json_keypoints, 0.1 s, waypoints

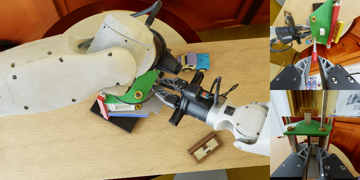R 372 -73 210, 57 77 -27, 80 -60 0, 10. L 400 -68 388, 38 -32 -87, 64 77 0, 16. Camera 110 14 1064, 29 -4 -96, -12 -99 0
{"right": {"points": [303.6, -165.6, 242.2, 360.6, -63.9, 210.0, 384.4, -81.6, 209.9]}, "left": {"points": [354.6, -30.2, 492.5, 411.7, -54.5, 388.3, 388.8, -82.2, 388.3]}}

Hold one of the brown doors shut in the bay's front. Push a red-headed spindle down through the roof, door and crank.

{"right": {"points": [305.2, -167.0, 242.0, 361.4, -64.9, 210.0, 384.6, -81.7, 210.0]}, "left": {"points": [353.9, -30.7, 476.0, 405.8, -60.8, 371.6, 392.9, -76.1, 371.6]}}
